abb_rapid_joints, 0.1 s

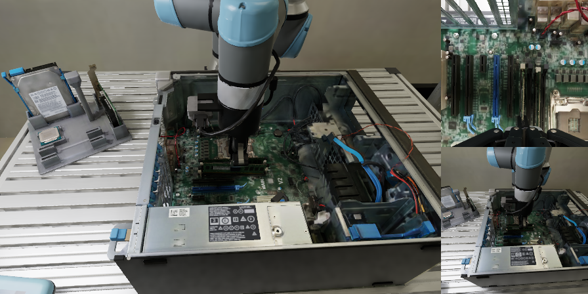R joints 67 -89 134 -136 -90 -113, 412 -31 54, 2 0 -100, -100 1 -2, 3. Camera 764 -92 485, -69 6 -72, 7 100 1
MoveAbsJ [66.8,-88.9,133.7,-135.9,-90.0,-113.2], vmax, fine, tool0;
g_MoveTo 2.7;

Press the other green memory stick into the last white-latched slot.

MoveAbsJ [66.6,-88.5,133.9,-136.7,-89.9,-113.4], vmax, fine, tool0;
g_MoveTo 0.5;
